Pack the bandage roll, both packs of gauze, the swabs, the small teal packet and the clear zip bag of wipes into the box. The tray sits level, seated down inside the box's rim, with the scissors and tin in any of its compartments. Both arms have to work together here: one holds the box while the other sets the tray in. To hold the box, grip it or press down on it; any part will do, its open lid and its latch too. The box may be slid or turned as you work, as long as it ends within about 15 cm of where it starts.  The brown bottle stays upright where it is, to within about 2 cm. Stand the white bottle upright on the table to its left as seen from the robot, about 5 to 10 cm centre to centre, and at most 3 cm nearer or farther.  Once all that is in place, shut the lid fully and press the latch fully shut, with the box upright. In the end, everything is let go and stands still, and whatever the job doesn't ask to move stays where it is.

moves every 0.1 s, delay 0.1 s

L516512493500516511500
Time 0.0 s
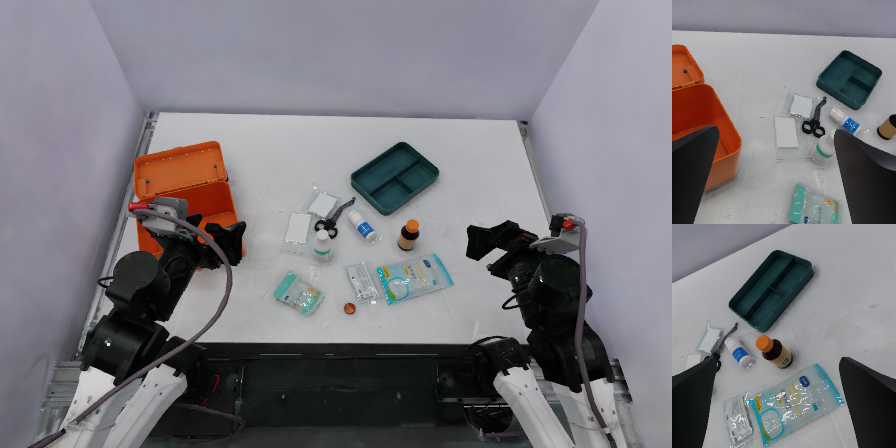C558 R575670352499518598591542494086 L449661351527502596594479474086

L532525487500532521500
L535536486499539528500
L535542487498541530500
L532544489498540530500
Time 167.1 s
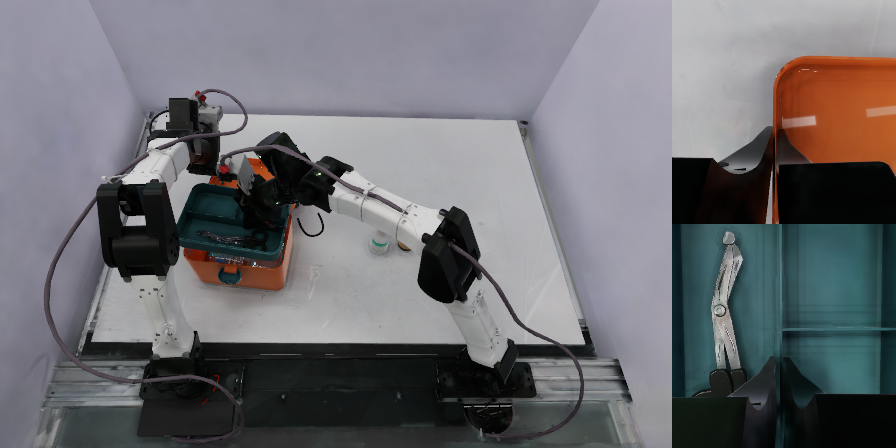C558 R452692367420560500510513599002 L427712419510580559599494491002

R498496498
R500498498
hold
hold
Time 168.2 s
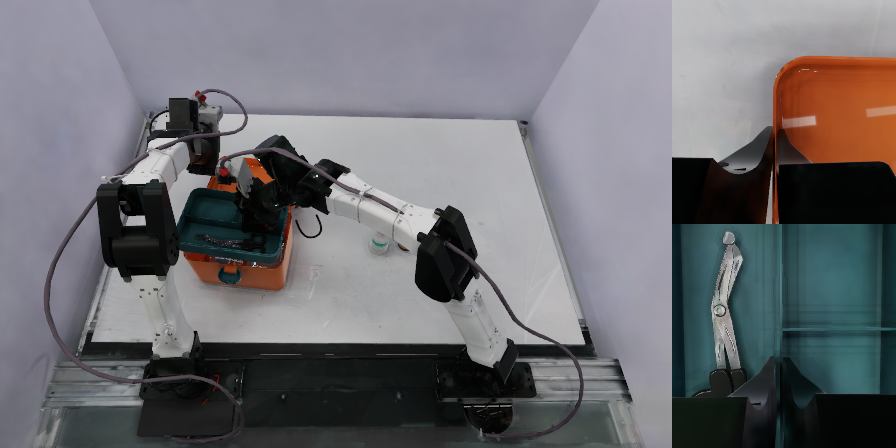C558 R451695367420560497508515599002 L427712419510580559599494491002

R499505501504500500499
R499506501504500500499
R501506502504500500499
R502502503505500500499
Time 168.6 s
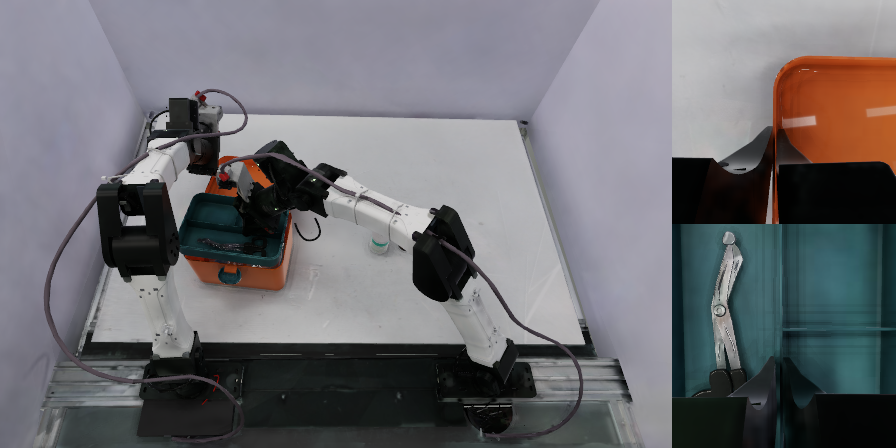C558 R451700367420560497508516598002 L427712419510580559599494491002

R503501504505500501499
R504498504505500501499
R504497503505500501499
R505497501505500500499
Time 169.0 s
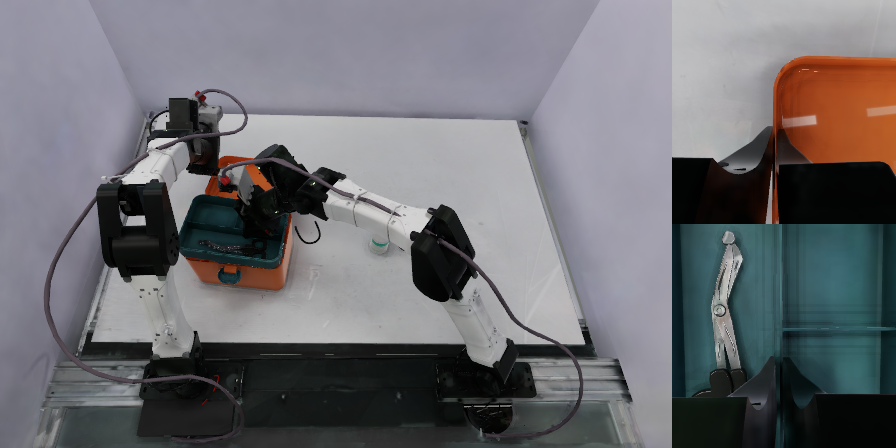C558 R451701367420560497508515599002 L427712419510580559599494491002

R505496501504500500499
R505496501504500499499
R505495501504500499499
R505495501504500499499
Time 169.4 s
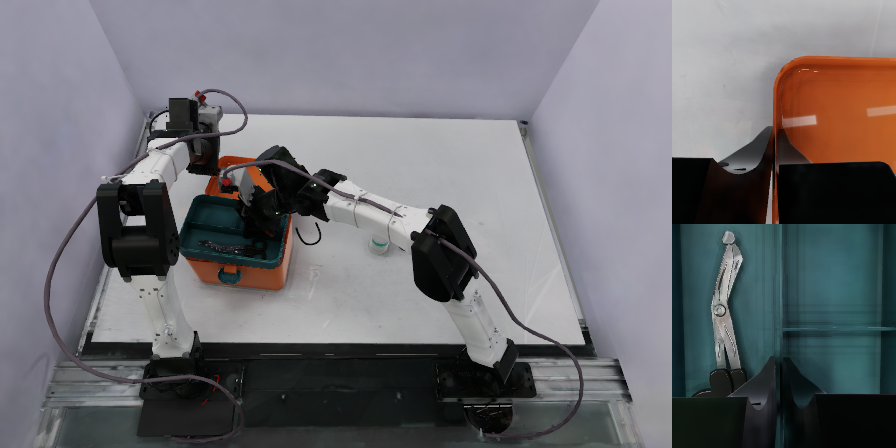C558 R451702367419559498507514599002 L427712419510580559599494491002

R505495501504500499499
R505495501503500499499
R505494501
R504494500
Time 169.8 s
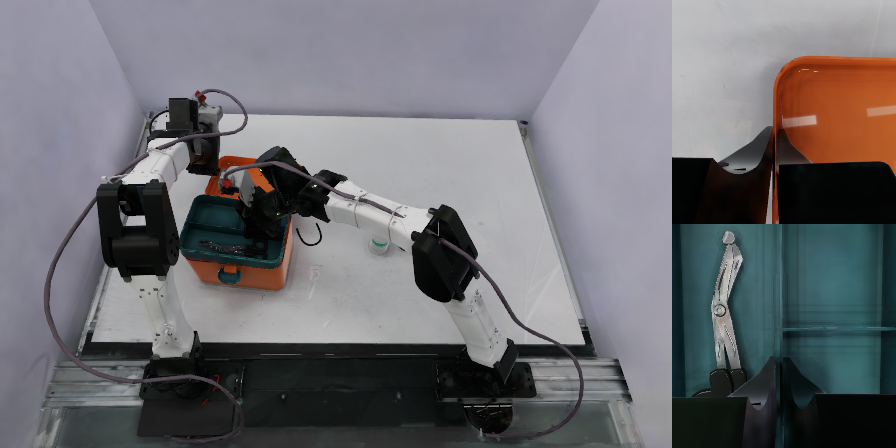C558 R452702368420560498507512599002 L427712419510580559599494491002

R503494500
R502494500
R500494500
R499495500
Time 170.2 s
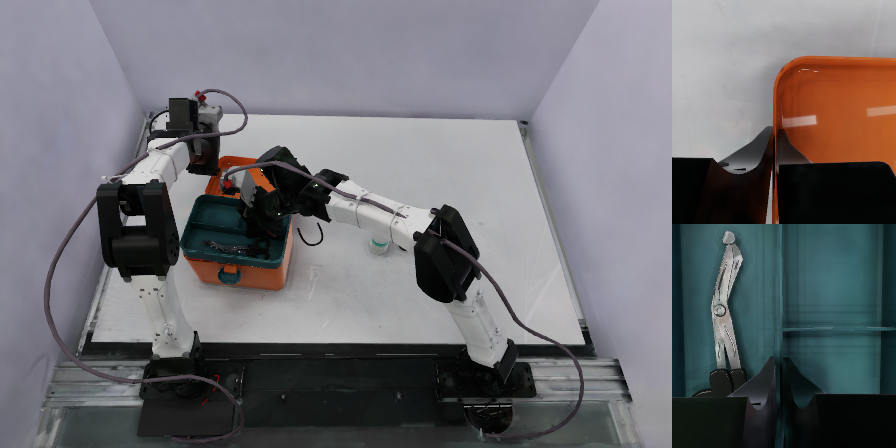C558 R453701368420560499507511599002 L427712419510580559599494491002

R499497500
R499498501
R499498501
R499498500
R499498500
R499498501
R499498501
R499498500
R499498500
R499498500
R499498500
R499498500
R499498500
R499499500503501500499
R500500500506501499499
R500502500506501497499
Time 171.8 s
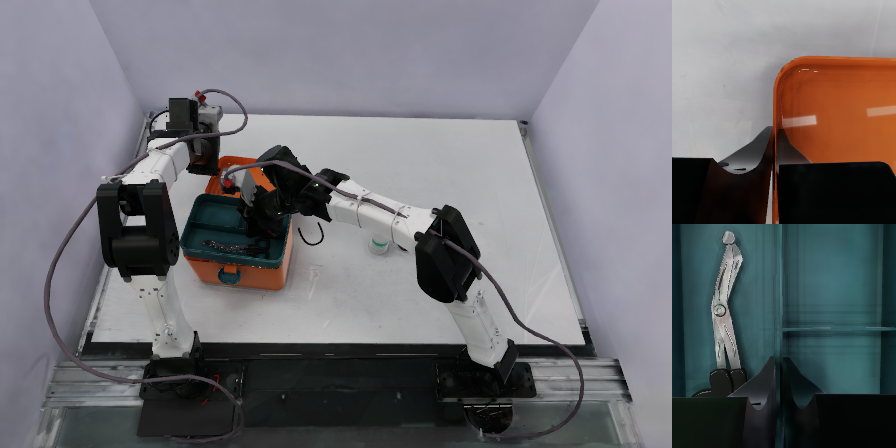C558 R453701368420560500508510599002 L427712419510580559599494491002

R500504500506501495499
R501509500504501494499
R500511498504501492499
R500513498503501492499
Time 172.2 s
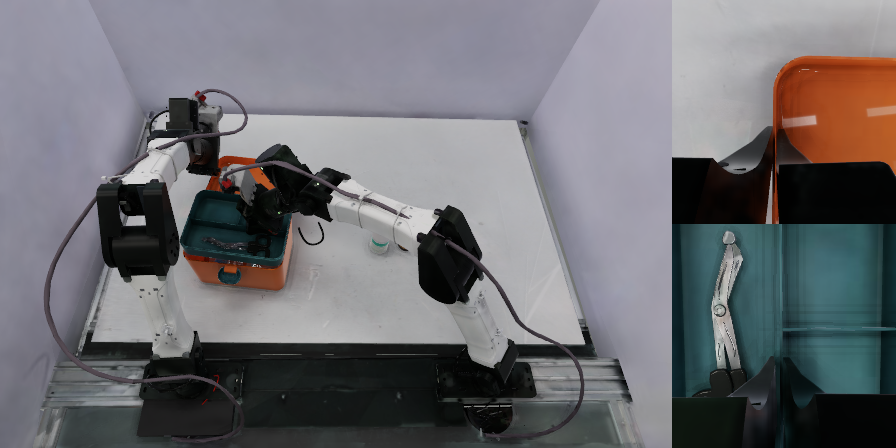C558 R453699368421562503509506599002 L427712419510580559599494491002

R499516498503500492499
R499523498502500493499
R499529498502500492499
R498535498501500493499
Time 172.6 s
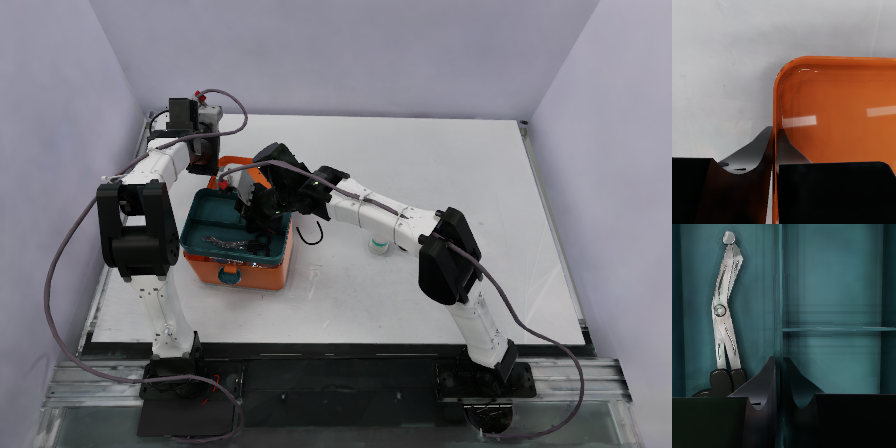C558 R453698368423563505509503600002 L427712419510580559599494491002

R497539498501500493499
R497542497500500493499
R497544498500500493499
R497543498499500494499
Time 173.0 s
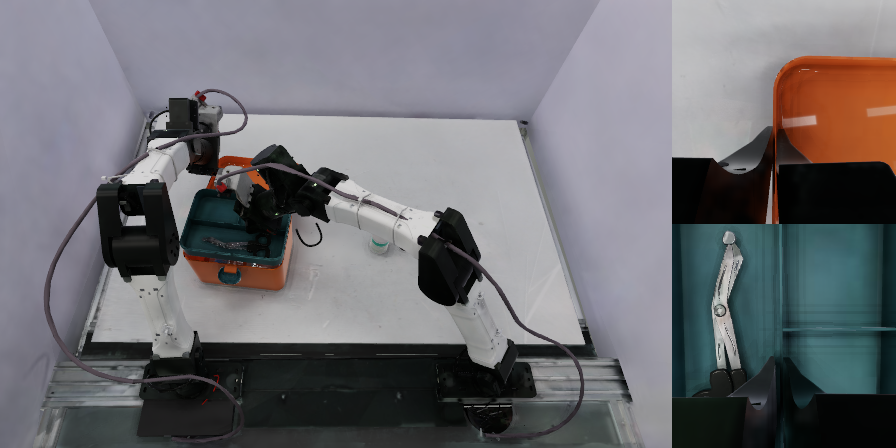C558 R453699368423564506509501600002 L427712419510580559599494491002

R497540499499500494499
R497538499499500494499
R497536499499500494499
R497535499499500494499
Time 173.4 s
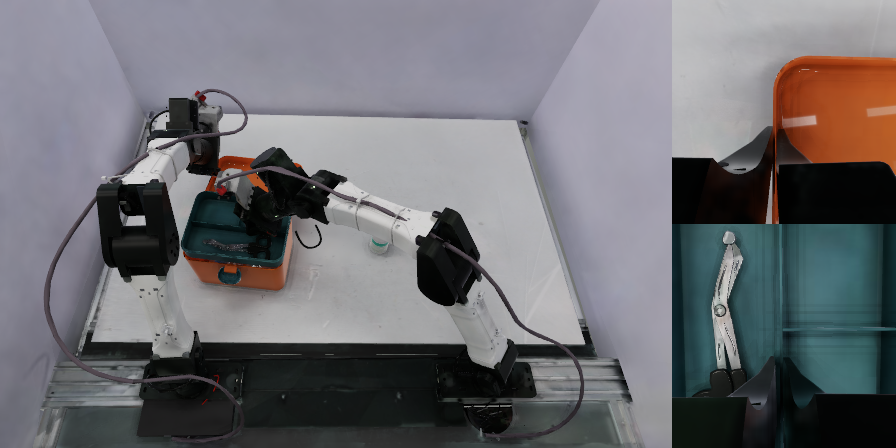C558 R453701368424564506509501600002 L427712419510580559599494491002

R498534499499501495499
R498533498499500495499
R500530498499500495499
R505527497497501494499
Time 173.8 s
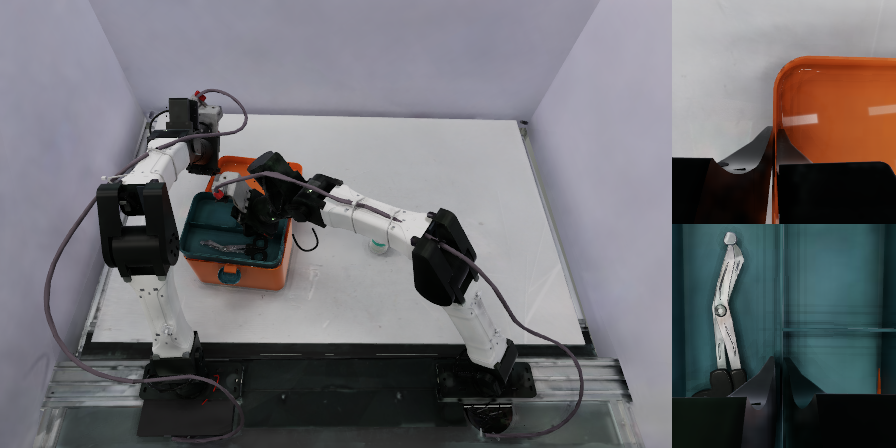C558 R451702369423563508508498600002 L427712419509580559599494492002

R506526497496501494499
R507525497495501494499
R508525497495501494499
R508525497495501494499
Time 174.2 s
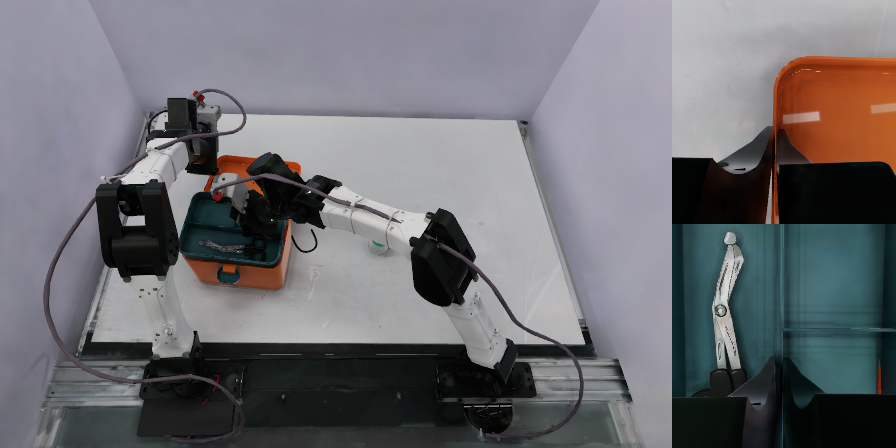C558 R450703369423563508508497600002 L426712419509580560600495492002

R507518497495501494499
R506511498495501494499
R504503498496501495499
R503495499496501495499
R503490498495501497499 L502500499
R502485498495501499499 L502500499
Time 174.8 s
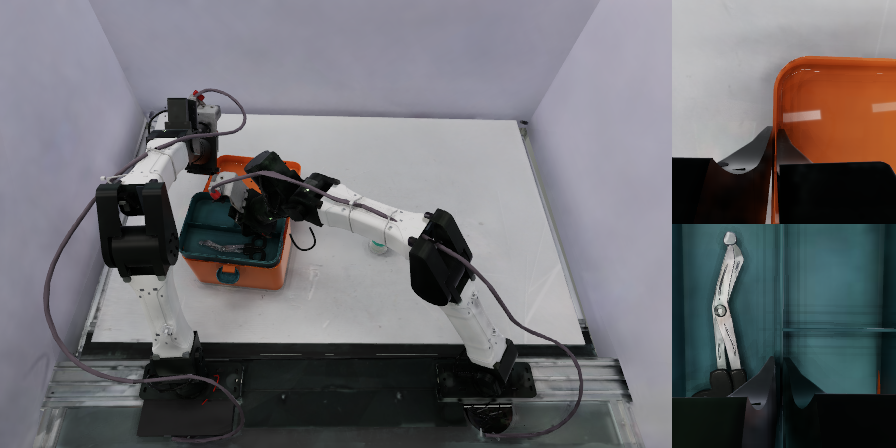C558 R450702369425565507508499600002 L426712419509580560600495492002

R501483496493501503499 L502500499
R500481495491500506499 L502500499
R500482494489500508499 L501500499
R499483492487499510499
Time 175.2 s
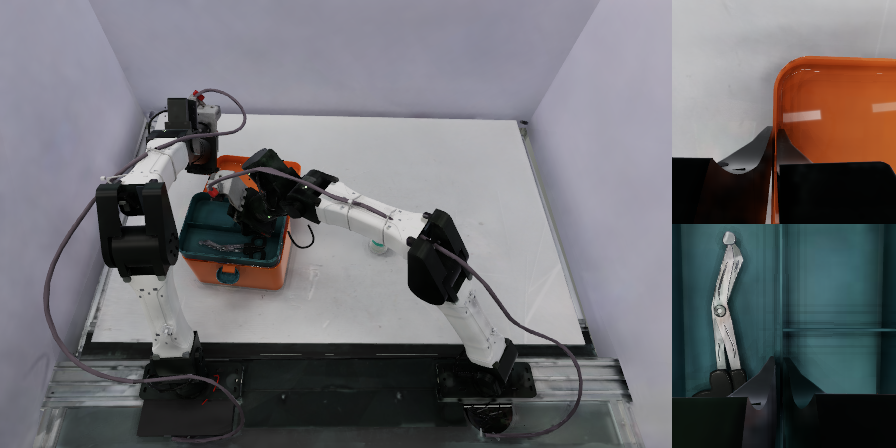C558 R450702369425566506508500600002 L426712419509580560600495492002

R501486494489499509499
R503488496492500507499
R504486497495500506499
R507487497496501504499
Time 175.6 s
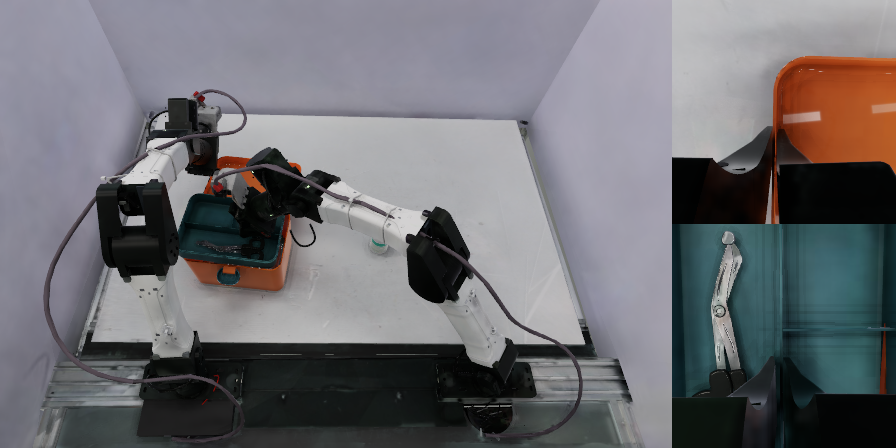C558 R449703368421561501507507600002 L426713418509580559600495492002

R509486498496501503499
R511486498496501502499
R512486499496501502499
R513486499496501501499
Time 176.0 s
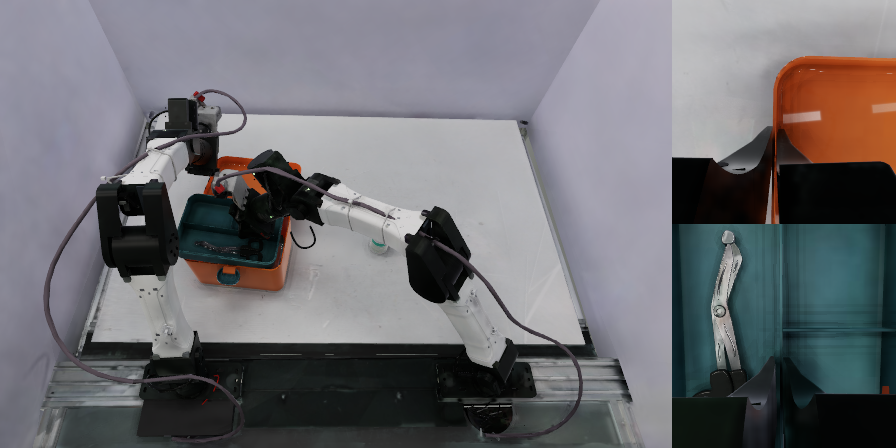C558 R448703368420559501506507600002 L426713418509580559600495492002

R513486499496502501499
R513485499496502500499
R513485499497502500499
R513485499496502500499
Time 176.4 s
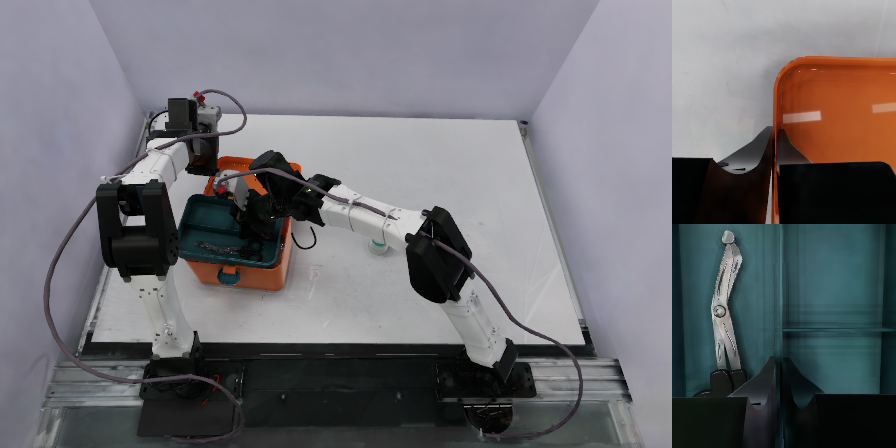C558 R448704368419559500506507600002 L426713418509580559600495492002

R513485499496502500499
R512485499497502500499
R509486500
R503487499
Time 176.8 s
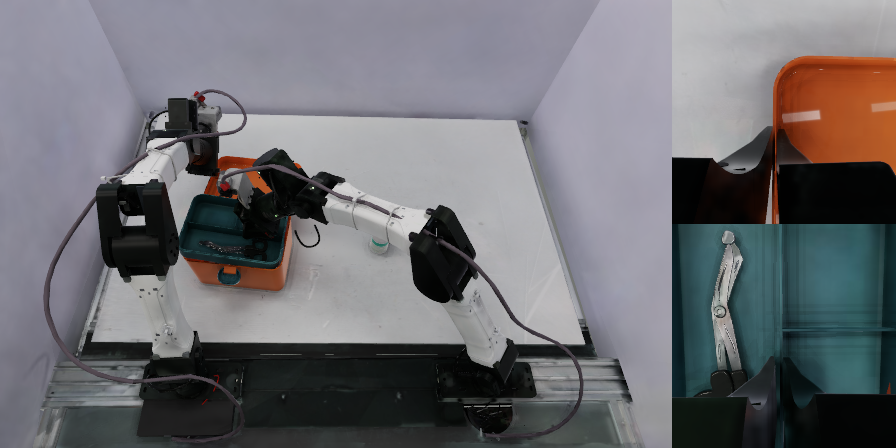C558 R452703368421561499508511599002 L426713418510580559599494492002

R498488499
R495489500502499503499
R495490500502499503499
R495492501502499503499
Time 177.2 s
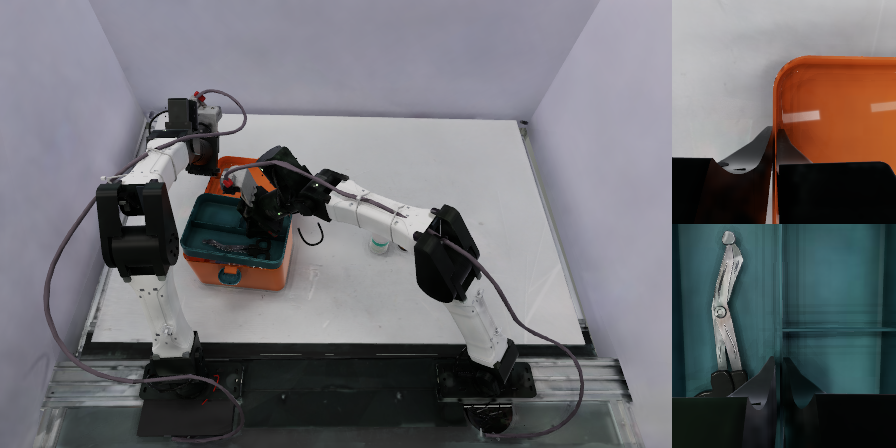C558 R453702368421561499509512599002 L427713418510580559599494492002

R495493501502499503499
R495493501502499503499
R495494501502499503499
R495494501502499502499
R496495500
R497496500
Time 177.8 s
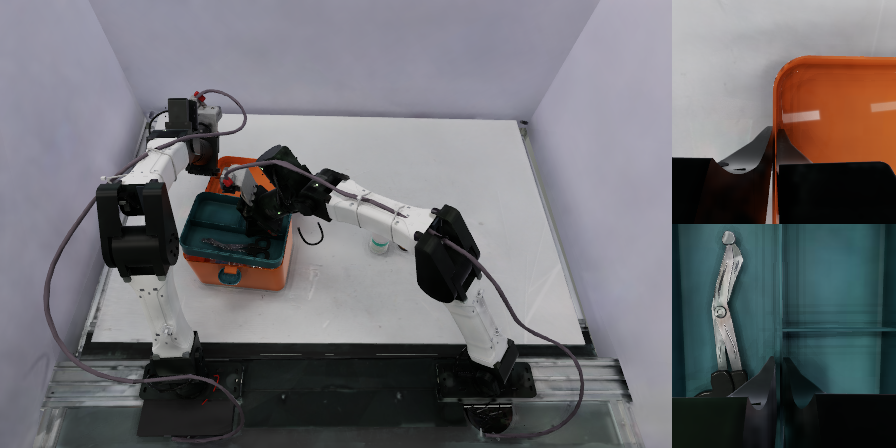C558 R452701368420560500508512599002 L427713418510580559599494492002

R497496500
R498496501
R498497501
R499497501
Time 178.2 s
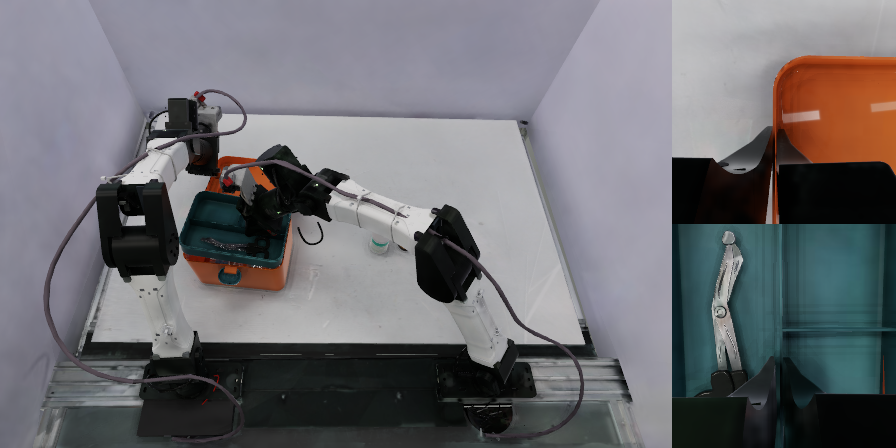C558 R452700368420559500508511599002 L427713418510580559599494492002

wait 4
R500502499
R501503499501500499499
R501503499
R502504499502500498499
R502505499502501497499
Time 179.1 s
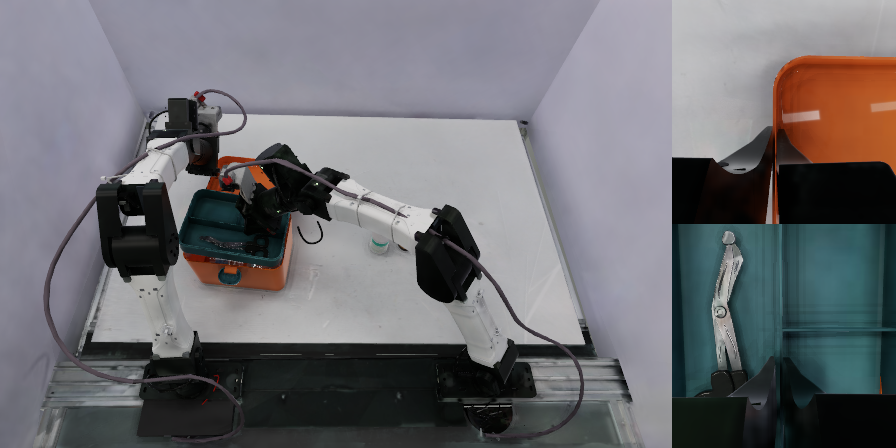C558 R452700368419559500508510599002 L427713418510580559599494492002

R503506499503501496499
R503506499503501496499
R504507499503501495499
R505507500503502494499
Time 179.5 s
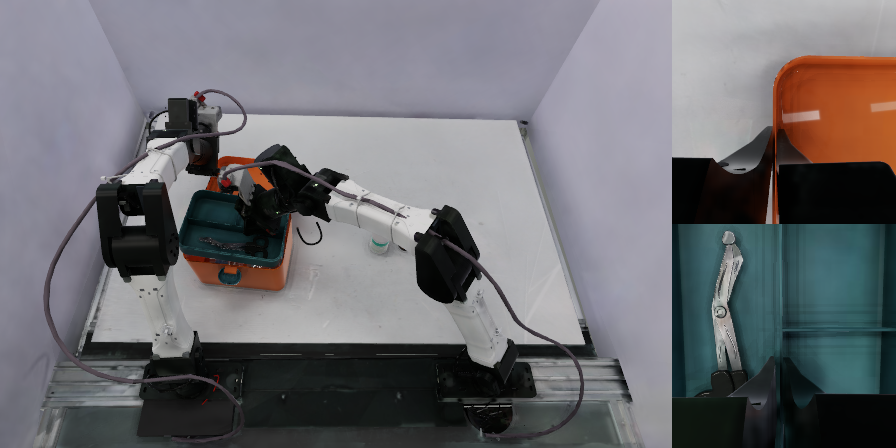C558 R451700368419559501507509599002 L427713418510580559599494492002

R506508500502502494499
R506508500502502494499
R506508500502502494499
R506508500501502495499
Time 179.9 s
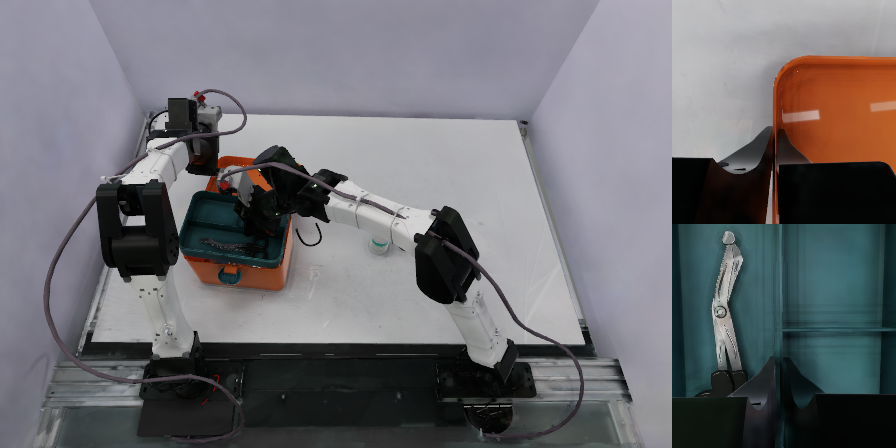C558 R452700368420561502507507600002 L427712418510580559599494492002

R506507500501502495499
R505507500501502496499
R505507501501502496499
R504506500500502496499
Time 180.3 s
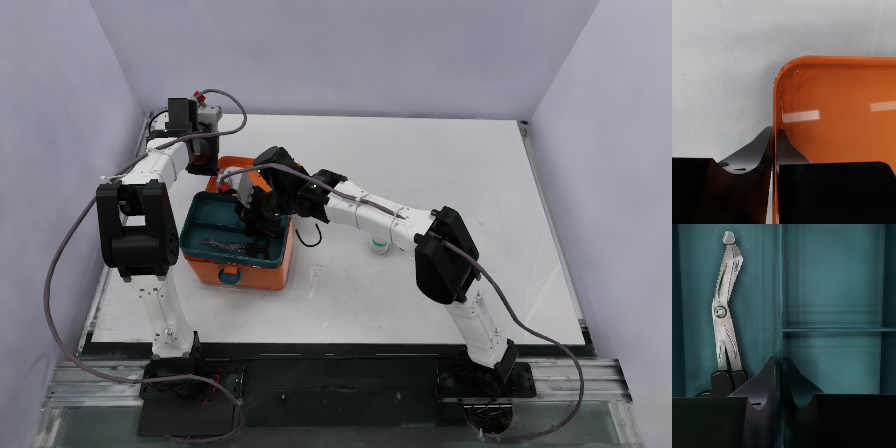C558 R452701368421562503508506600002 L427712418510580559599494492002

R504505500500501497499
R503503500
hold
hold
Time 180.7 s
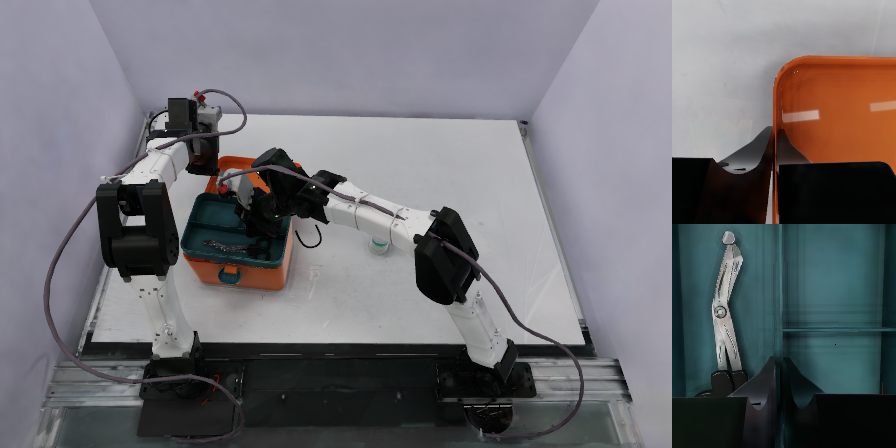C558 R453702368423564504509505600002 L427712418510580559599494491002

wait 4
R501501499
R501502499499500498499
R501502499
R502503499500500497499
R502507499500500497499
R502509499500500496499
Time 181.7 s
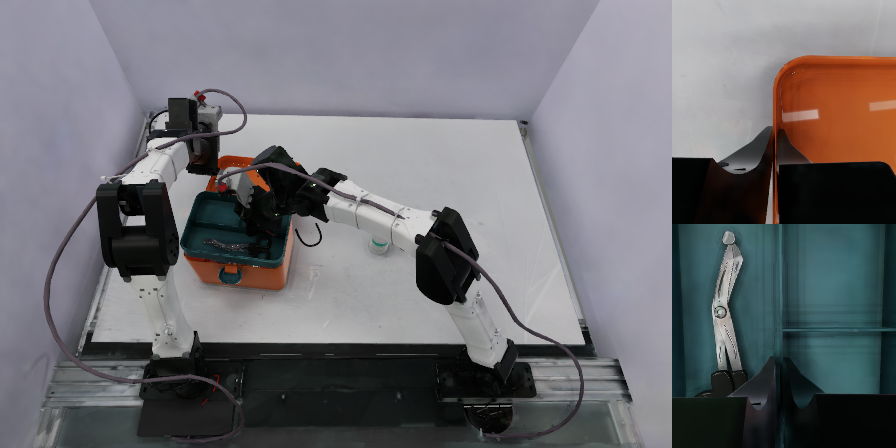C558 R453700368423564504509504600002 L427712419510580559599494491002

R502509499499500496499
R502509499499501495499
R501511499499501495499
R499513500500500496499
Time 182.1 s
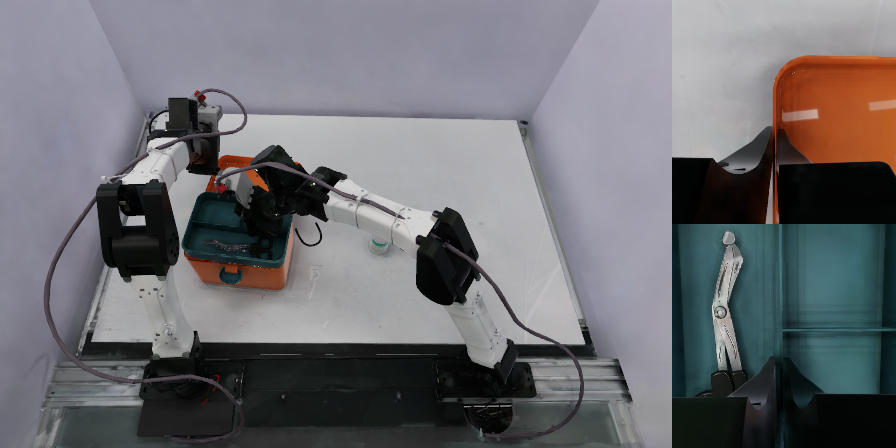C558 R454700367425566504509504600002 L427712419510580559599494491002

R497515500500500496499
R496517500500499497499
R494517500
R494519500500499498499
